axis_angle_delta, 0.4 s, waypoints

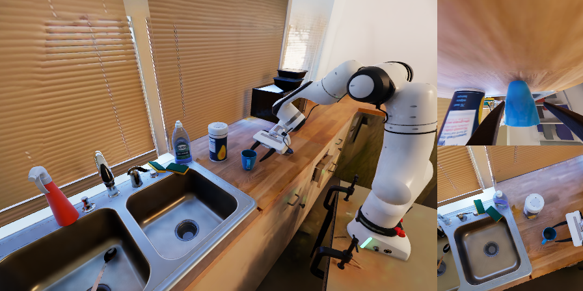R 538 -53 320, 31 84 -44, -94 35 2, 81. Camera 250 736 855, 48 -73 -49, -84 -54 -1

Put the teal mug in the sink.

position: 1.8 3.3 -2.0; rotation: -0.24 -0.40 -0.88 2.0; gripper: 8.2
